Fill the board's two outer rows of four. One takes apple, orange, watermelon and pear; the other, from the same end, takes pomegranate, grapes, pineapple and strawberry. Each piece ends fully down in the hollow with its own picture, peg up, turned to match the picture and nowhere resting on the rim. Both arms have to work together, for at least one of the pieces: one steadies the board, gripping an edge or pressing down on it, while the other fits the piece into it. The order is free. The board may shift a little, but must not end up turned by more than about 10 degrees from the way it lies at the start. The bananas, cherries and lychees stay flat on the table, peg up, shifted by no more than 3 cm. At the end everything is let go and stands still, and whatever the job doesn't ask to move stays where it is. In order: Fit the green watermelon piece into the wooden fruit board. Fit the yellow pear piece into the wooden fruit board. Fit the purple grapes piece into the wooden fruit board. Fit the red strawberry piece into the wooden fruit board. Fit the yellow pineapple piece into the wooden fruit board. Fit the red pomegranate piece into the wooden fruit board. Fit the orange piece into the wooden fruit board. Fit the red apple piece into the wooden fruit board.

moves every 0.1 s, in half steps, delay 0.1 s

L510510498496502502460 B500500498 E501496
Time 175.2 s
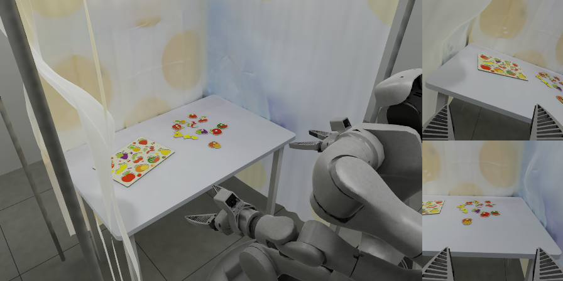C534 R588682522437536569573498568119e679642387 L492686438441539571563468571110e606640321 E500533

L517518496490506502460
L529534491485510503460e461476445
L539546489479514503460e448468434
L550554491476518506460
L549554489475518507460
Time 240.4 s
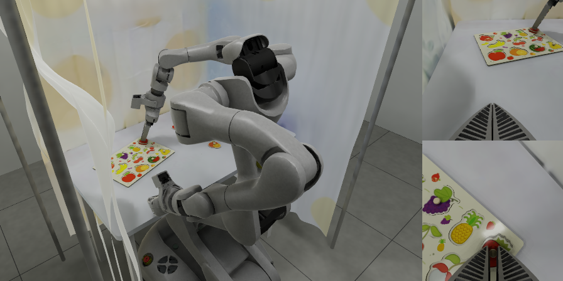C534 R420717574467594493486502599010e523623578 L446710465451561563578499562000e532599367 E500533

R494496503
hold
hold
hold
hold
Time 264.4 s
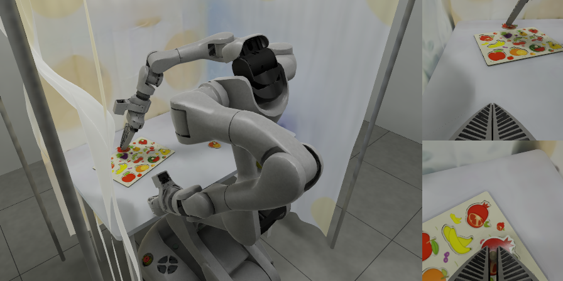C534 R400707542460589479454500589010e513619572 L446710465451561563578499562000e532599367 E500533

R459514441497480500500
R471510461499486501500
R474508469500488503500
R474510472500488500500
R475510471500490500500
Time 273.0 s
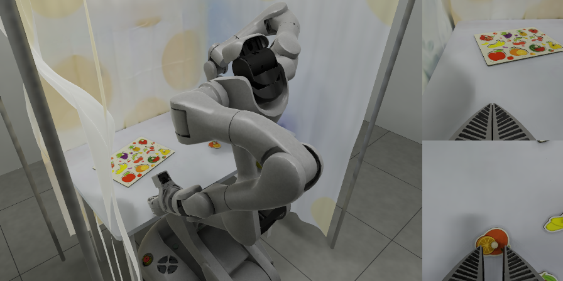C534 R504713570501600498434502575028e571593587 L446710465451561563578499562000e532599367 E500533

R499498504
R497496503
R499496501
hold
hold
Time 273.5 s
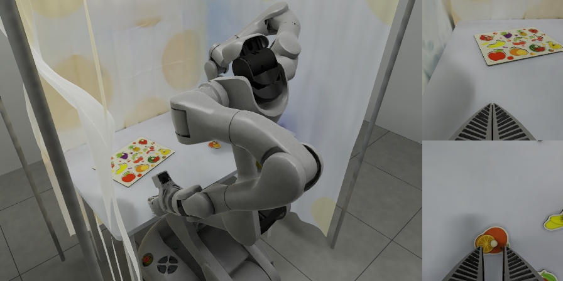C534 R504713570501600498434502575028e572593587 L446710465451561563578499562000e532599367 E500533

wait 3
R497510500
R496520499
R497524497
R500520494
R499516496e484498502
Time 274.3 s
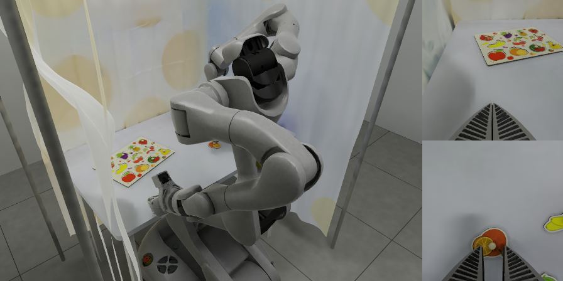C534 R504717570501600499434502575028e571594587 L446710465451561563578499562000e532599367 E500533

R497512497e484494502
R497510500
R497510500
R501512496
R501512496499500499496
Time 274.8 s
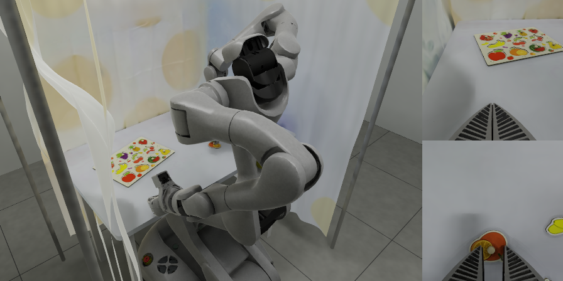C534 R503719570500600499434501575028e569594588 L446710465451561563578499562000e532599367 E500533

R501510496
R503506497
R501504499
hold
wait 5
R500500500500500500483
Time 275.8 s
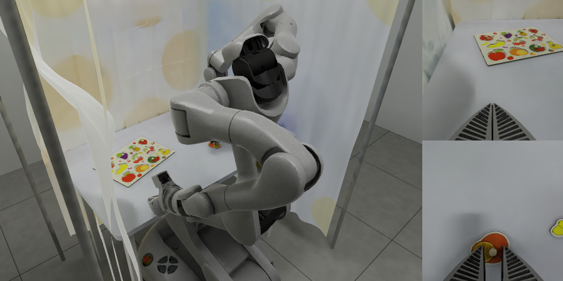C534 R503720570501600498434502575018e569594588 L446710465451561563578499562000e532599367 E500533

R500500500500500500483
R500500500500500500495
hold
R500496500
R500492500
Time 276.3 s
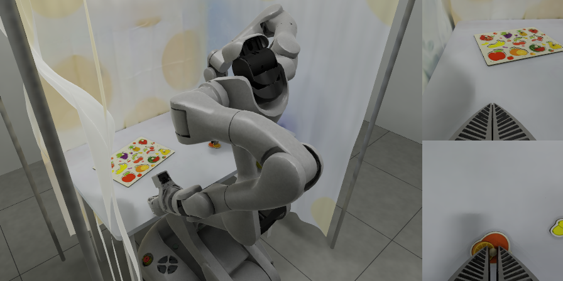C534 R503720570501600498434502575010e568594588 L446710465451561563578499562000e532599367 E500533

R500482500e497482500
R500474500e499476499
R483462492500494500500
R470454482500488500500
R454460475500484500500
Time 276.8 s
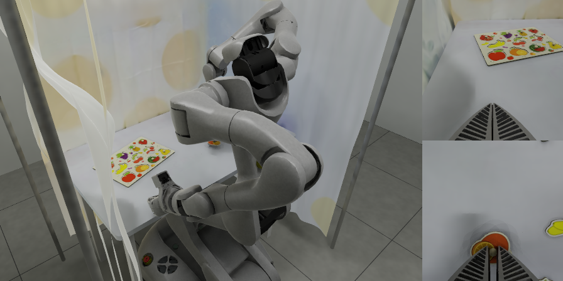C534 R501713568501600498431502573010e565589587 L446710465451561563578499562000e532599367 E500533

R447470468500480500500
R444480466500478500500
R447486463499478499500
R447492463499478499500
R443492464500478500500
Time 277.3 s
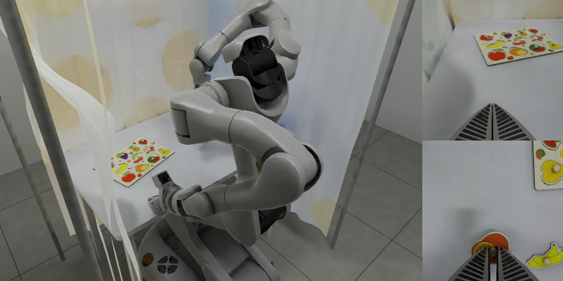C534 R485707560501600498418502557010e549584586 L446710465451561563578499562000e532599367 E500533

R443494464501478499500
R443496464501478499500e436508488
R441498463500478500500e442512488
R448502464499478499500
R444500463499478499500
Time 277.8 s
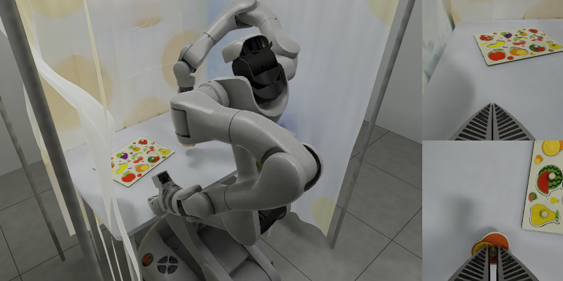C534 R470706551501600499408502540010e533584583 L446710465451561563578499562000e532599367 E500533

R441500463500478500500
R440502461500478500500
R440502461499476499500
R441502463499476499500e449520475
R443504461500478500500e451524475
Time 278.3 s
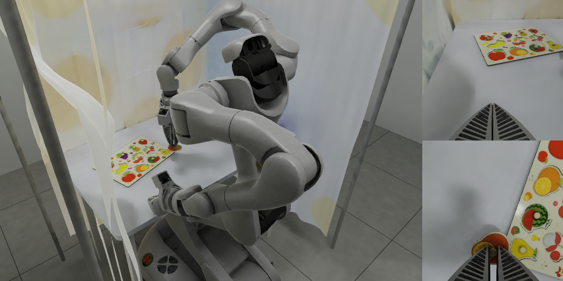C534 R454706543501600499402502521010e520586577 L446710465451561563578499562000e532599367 E500533

R444510460500480500500
R444508460499478499500
R441508460499476499500
R441510460500478500500
R443514459500478500500
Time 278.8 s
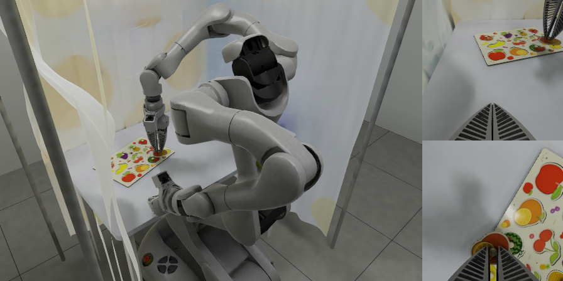C534 R441708535502600500400502504010e510590570 L446710465451561563578499562000e532599367 E500533

R446514461499478499500
R467510474499486499500e477528481
R474512478499490501500e483528483
R474516478500490500500
R474514478499490499500
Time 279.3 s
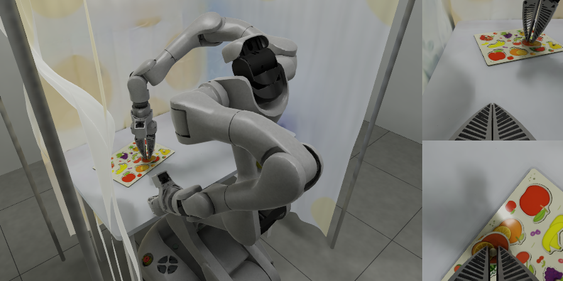C534 R430712528502600500401502489010e502597564 L446710465451561563578499562000e532599367 E500533

R477510481499492499500
R484512488500494500500
R490514490
R496514493499496499500
R496512496
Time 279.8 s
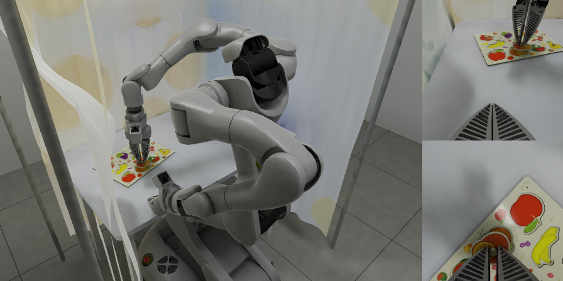C534 R426715526502600500401502485010e499601560 L446710465451561563578499562000e532599367 E500533

R496510496
R497510497500498500500
R497510497
R497508497
R499506499
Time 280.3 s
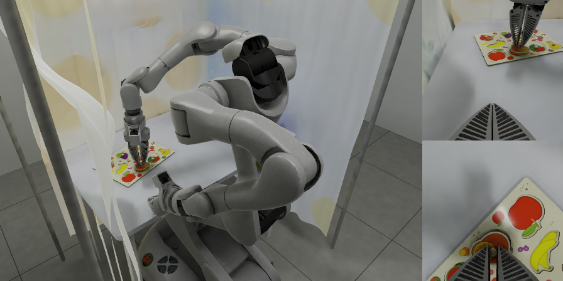C534 R425716525502600500401502484010e498602559 L446710465451561563578499562000e532599367 E500533

hold
hold
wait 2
R497502500
R496506499
R499506499
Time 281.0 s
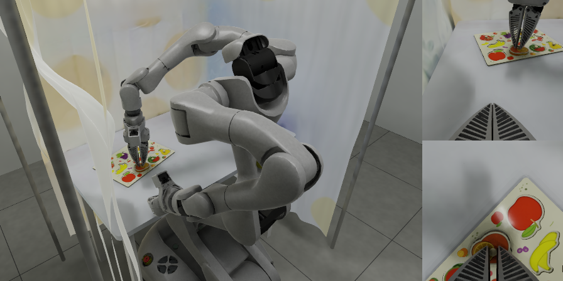C534 R425717525502600500401502484010e498603559 L446710465451561563578499562000e532599367 E500533

R500506500
R500504500
R500506500
R500506500
R500506500
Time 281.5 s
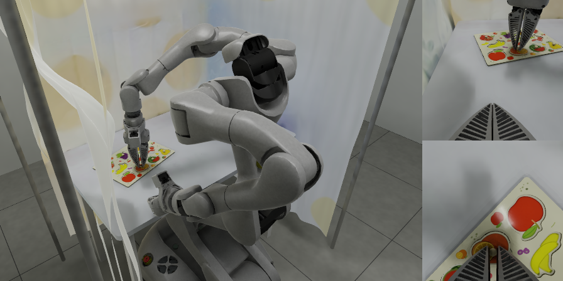C534 R425719525502600500401502484010e498604558 L446710465451561563578499562000e532599367 E500533

R499504499
hold
hold
hold
hold
R500500500500500500520
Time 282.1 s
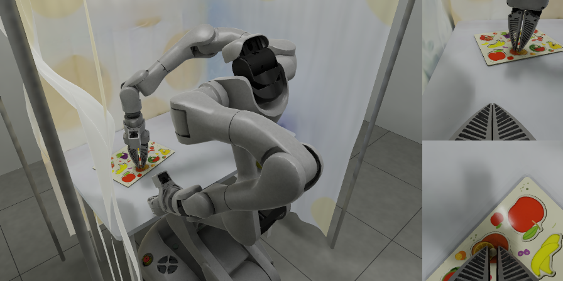C534 R425719525502600500401502484010e498604558 L446710465451561563578499562000e532599367 E500533

R500500500500500500520
R500498500500500500513
R500494500
R500482500
R500472500
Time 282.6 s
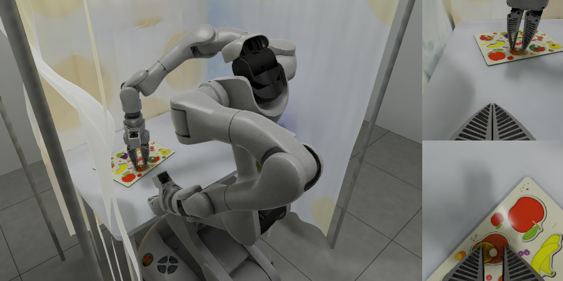C534 R425719525502600500401502483028e499603559 L446710465451561563578499562000e532599367 E500533

R514462517497500500500
R532460531
R542466543496500499500
R545474549493500499500
R548482551493502499500
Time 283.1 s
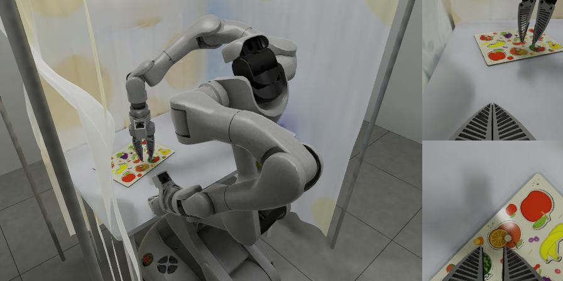C534 R433712532503600496402502482028e505597567 L446710465451561563578499562000e532599367 E500533

R546484550494502500500
R548486551494500500500
R548486551494500500500
R548486551494502500500
R546488550494502500500
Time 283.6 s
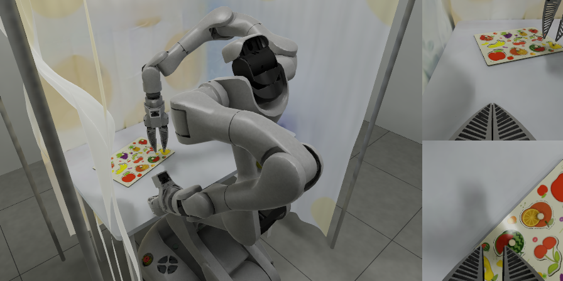C534 R448709545504599491402503482028e521593578 L446710465451561563578499562000e532599367 E500533

R546490550493500502500
R546490550493500502500
R548490551494500500500
R548490551494500500500
R549492550493500499500
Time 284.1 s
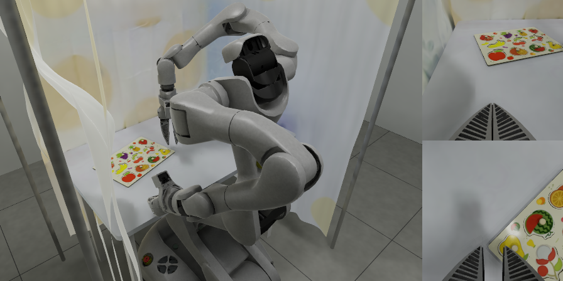C534 R459709556504599486402502481028e534592584 L446710465451561563578499562000e532599367 E500533

R550492549493502499500
R549494550494502500500
R548494551494500500500
R550494551494500500500
R550494551496500499500
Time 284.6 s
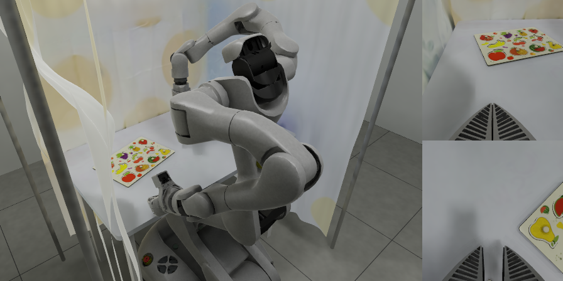C534 R472709568506598480402502481028e547593588 L446710465451561563578499562000e532599367 E500533

R549496550496502499500
R549496550494502500500
R550498551493500499500
R550498551493500499500
R553502549493500499500
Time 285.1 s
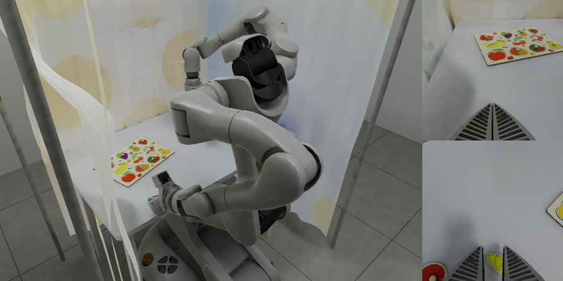C534 R486708582507596474402501480028e557596589 L446710465451561563578499562000e532599367 E500533

R555504547493500499500
R555506547494500497500
R553506546494502497500e514506500
R534504528e506494500
R517498522
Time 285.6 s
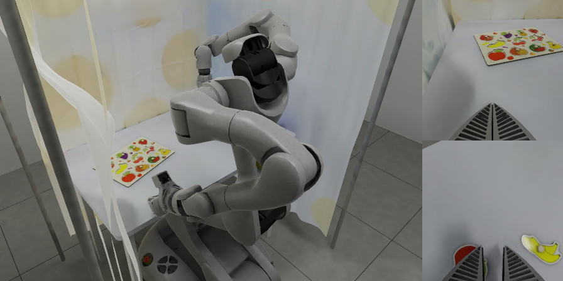C534 R498710591509595470402503480028e562599589 L446710465451561563578499562000e532599367 E500533

R516498524497500503500
R523502525
R524504518496500499500
R520504514e490496502
R511506508e489492500
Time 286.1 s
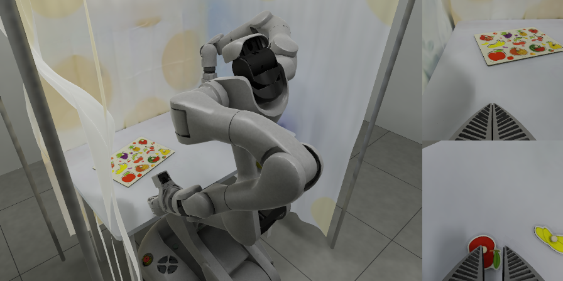C534 R504712596509594468402503480028e562600589 L446710465451561563578499562000e532599367 E500533

R502498510
R502498507
R504500507
R507504507497500500500
R509506506e489498500
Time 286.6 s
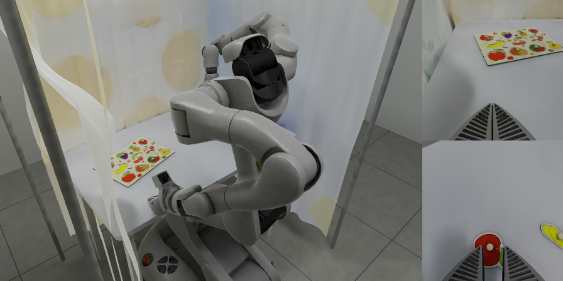C534 R506712598509594467402502480028e561599589 L446710465451561563578499562000e532599367 E500533

R504504501e489492500
R494496503
R492494503
R494494500
R494496500
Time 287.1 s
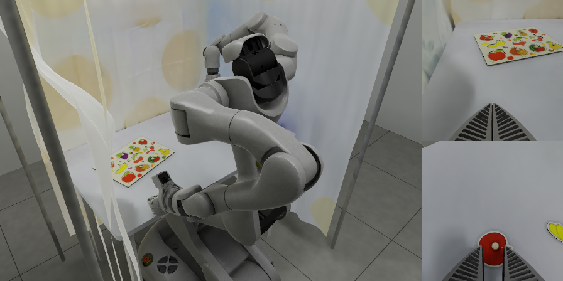C534 R506713599509594467402502479028e560599589 L446710465451561563578499562000e532599367 E500533

R494496500
R494496500
R496496499
hold
hold
hold
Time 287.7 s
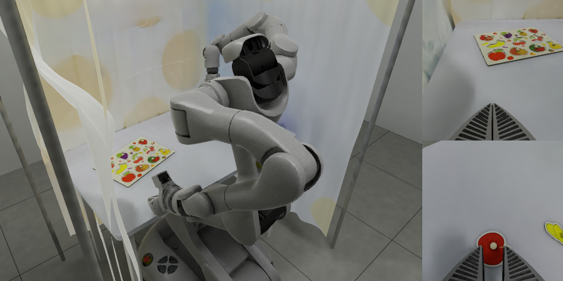C534 R506712598509594466402502480028e560599589 L446710465451561563578499562000e532599367 E500533

hold
R501508493
R503516486
R504514493
R503514497
R504516499
R506518494
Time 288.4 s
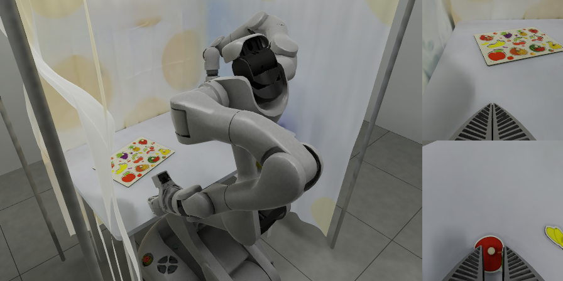C534 R505715596508594466402501480028e560599589 L446710465451561563578499562000e532599367 E500533

R506516494
R506516497
R506516500
R504514501
R503512503500500500496
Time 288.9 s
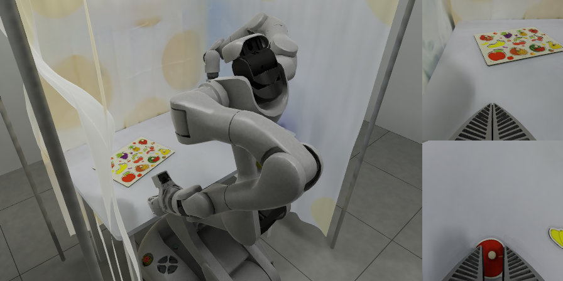C534 R506718595508594466402501480028e560600589 L446710465451561563578499562000e532599367 E500533

R501510501
R501506499
hold
hold
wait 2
R500502500500500500483
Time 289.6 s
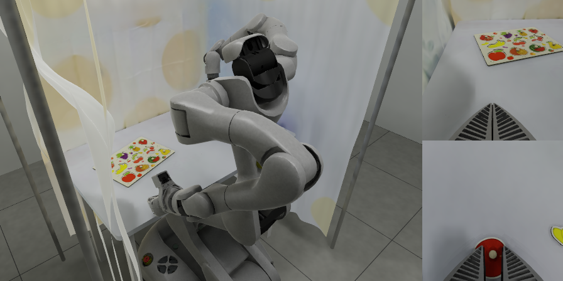C534 R506719596508594466402501480018e560601589 L446710465451561563578499562000e532599367 E500533

R500502500500500500483
hold
hold
R501496501
R501492501
R500484500
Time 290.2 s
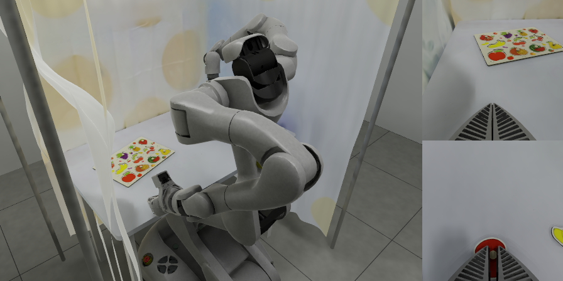C534 R506718595508594466402501480010e560600589 L446710465451561563578499562000e532599367 E500533

R501476501
R488466489500504500500
R474458478500508500500
R460462470503512500500
R455472463503514500500
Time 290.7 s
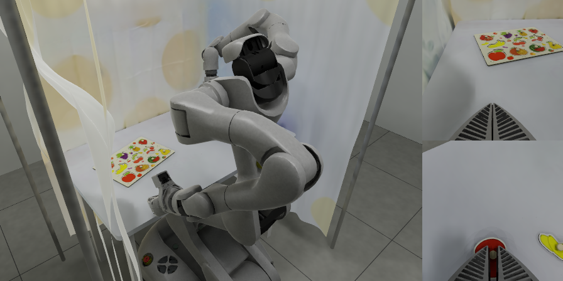C534 R500711589506594466401501485010e561595589 L446710465451561563578499562000e532599367 E500533

R453478457500514500500
R450482457500512500500
R450486457501512499500
R448486456500514500500
R448486456500514500500
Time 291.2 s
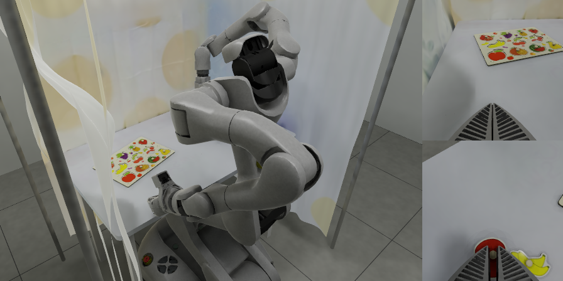C534 R488708578503594465400502496010e558589588 L446710465451561563578499562000e532599367 E500533

R448488456501514501500
R447490454501514501500
R448490456500514500500
R448492456501512499500e476500499
R450494454501512499500e476504499
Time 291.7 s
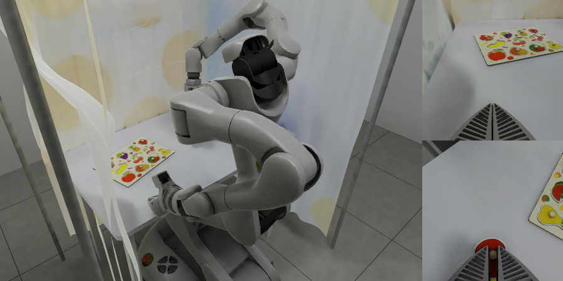C534 R473705566498594466400501508010e552586587 L446710465451561563578499562000e532599367 E500533

R459502450499514499500
R458502451499514499500
R455502451500514497500
R454502453500514497500
R455502451501512499500
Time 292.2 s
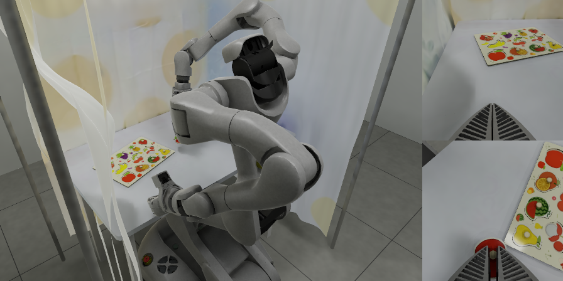C534 R462705555494594466402501519010e545586587 L446710465451561563578499562000e532599367 E500533

R457504453500512500500
R457504453499514499500e466518495
R457506453500514497500e462522494
R461510451500514497500
R459510450500514497500
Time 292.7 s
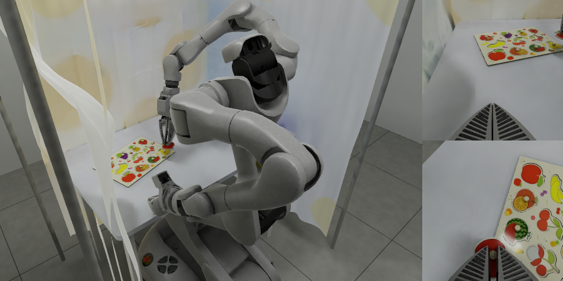C534 R449705543490594467405500530010e535588584 L446710465451561563578499562000e532599367 E500533

R458508451500512497500
R457508453500512497500
R455510454500514497500
R455510454500514497500e456530482
R457512453499514499500e459536482
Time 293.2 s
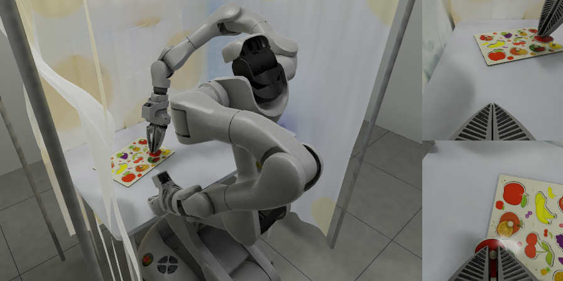C534 R434705530486594468409500542010e521592579 L446710465451561563578499562000e532599367 E500533

R462516453500514497500
R461516454500512497500
R457514453500512497500
R457518453500514497500
R461518454501512499500e460540467
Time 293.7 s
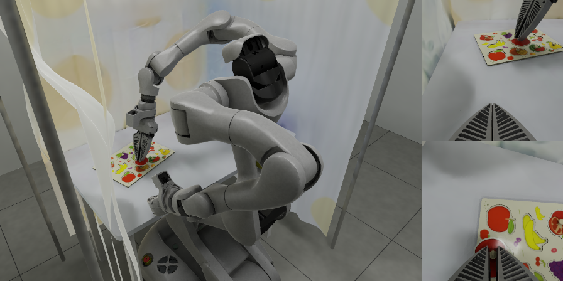C534 R423708520483594470414501552010e512598573 L446710465451561563578499562000e532599367 E500533

R480514469499508499500e477532481
R487518476500506497500
R481516479500508497500
R481514473499506499500
R485514480499506499500
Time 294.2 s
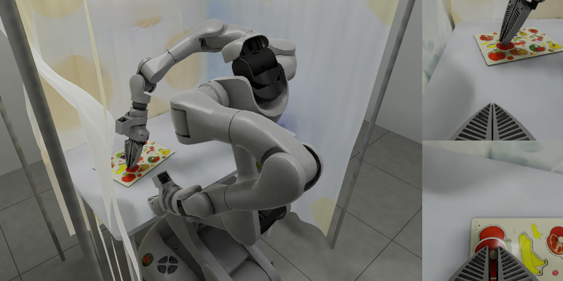C534 R416711513481594471418500557010e505604567 L446710465451561563578499562000e532599367 E500533

R491514483
R494514489
R497512492500504497500
R498510493
R498510493
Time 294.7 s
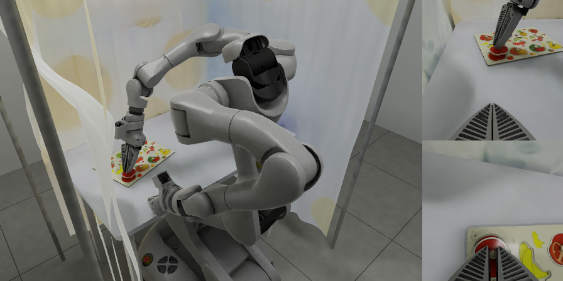C534 R414714510480594471419501559010e502608564 L446710465451561563578499562000e532599367 E500533

R498510493
R500510494
R500508497500502500500e500516497
R501506499e501514499
R506506503
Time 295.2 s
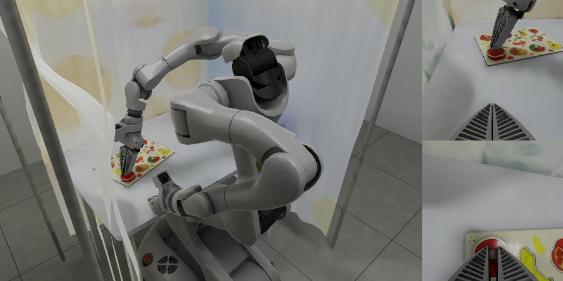C534 R413715509480594471420501559010e501609563 L446710465451561563578499562000e532599367 E500533

R504502504
R503502503
R503502503
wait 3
R501504501
R503508503
R503508503
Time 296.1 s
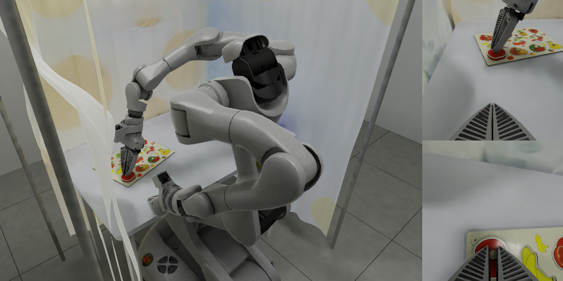C534 R413716509480594471420501560010e502610563 L446710465451561563578499562000e532599367 E500533

R500508503
R500506500
R499506499
R499508499
R499510499
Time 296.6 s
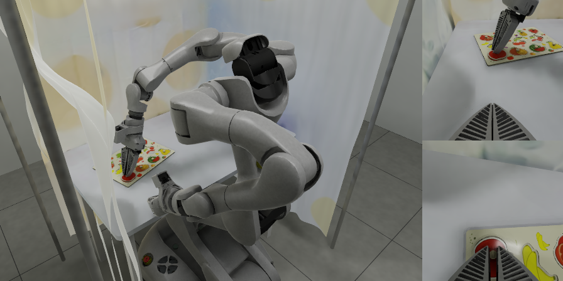C534 R414717510480594472420501560010e502611563 L446710465451561563578499562000e532599367 E500533

R499506499
hold
hold
hold
R499502499500500500520
R499500499500500500520
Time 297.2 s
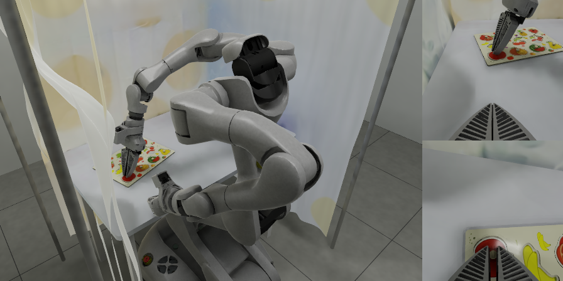C534 R413718509480594472420501560016e502611563 L446710465451561563578499562000e532599367 E500533

R500498500500500500513
R500494500
R500484500
R500472500
R509456506
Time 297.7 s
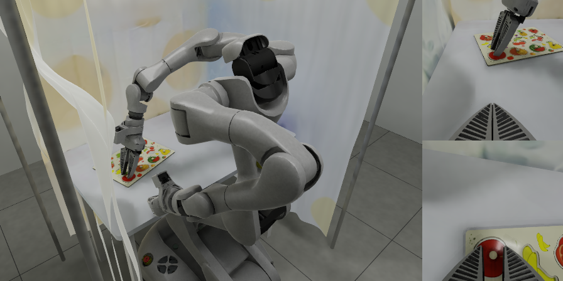C534 R413716509480594472420501560028e503610564 L446710465451561563578499562000e532599367 E500533

R519446510
R530446521
R537450528
R542454532
R544458532e545482540
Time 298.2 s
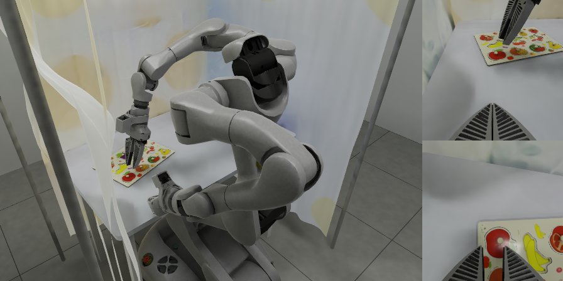C534 R422705513481594471420502559028e508603570 L446710465451561563578499562000e532599367 E500533

R532470525e535492530
R520486519
R513490512
R509490511
R507490510
